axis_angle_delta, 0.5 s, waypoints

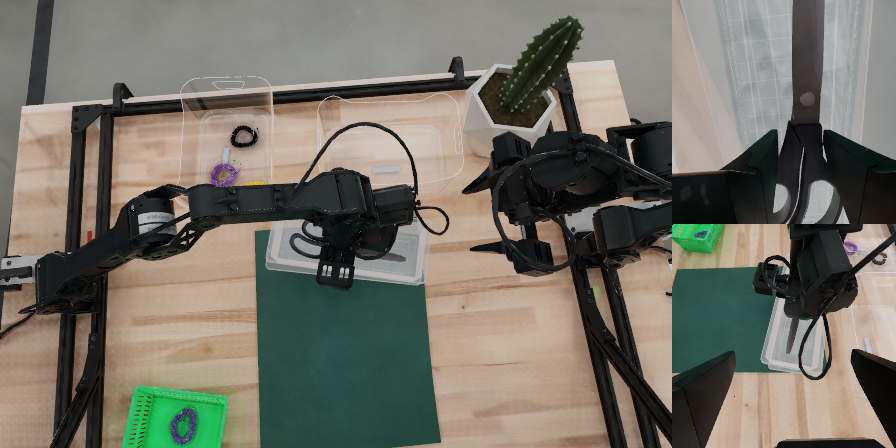R 10 -192 257, 1 68 -73, 100 -2 -1, 80. L 47 -6 41, -1 1 -100, -97 23 1, 29. Camera -197 16 966, 29 -2 -96, -9 -100 -1

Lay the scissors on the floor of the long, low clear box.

right position: 0.0 0.0 0.0; rotation: 0.25 -0.66 -0.71 0.2
left position: 0.0 -0.1 -2.4; rotation: -0.25 0.20 0.95 0.1; gripper: 0.0
